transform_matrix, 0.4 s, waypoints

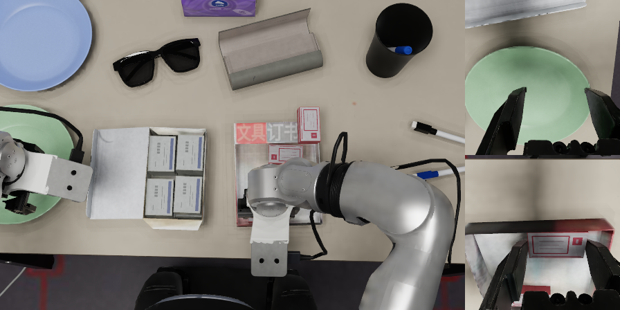R 229 -57 17, 0 0 -100, -2 100 0, 52. L 247 272 79, -1 0 -100, -99 17 1, 57. Camera 94 -10 905, 24 1 -97, 3 -100 0
right matrix: -1.000 -0.020 -0.002 0.229 -0.020 1.000 0.003 -0.057 0.002 0.003 -1.000 0.017; gripper: 0.052
left matrix: -0.165 -0.986 -0.012 0.247 -0.986 0.165 0.001 0.272 0.001 0.012 -1.000 0.079; gripper: 0.057

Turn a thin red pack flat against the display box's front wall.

right matrix: -1.000 -0.020 -0.001 0.230 -0.020 1.000 0.002 -0.058 0.001 0.002 -1.000 0.064; gripper: 0.038
left matrix: -0.165 -0.986 -0.011 0.247 -0.986 0.165 -0.001 0.272 0.003 0.011 -1.000 0.079
